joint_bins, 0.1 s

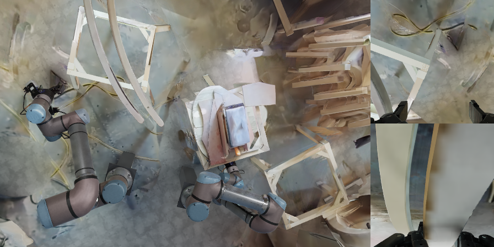R joints -6 5 118 -181 -55 -136, 271 -433 89, 63 37 -68, -51 86 0, 41. L joints 126 -74 113 -153 -94 10, 441 676 644, 38 17 -91, -42 91 0, 88. Camera 612 158 2325, -11 -12 -99, 27 -96 8

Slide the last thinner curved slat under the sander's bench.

137 131 123 123 132 138 4 128 128 128 128 128 128 255
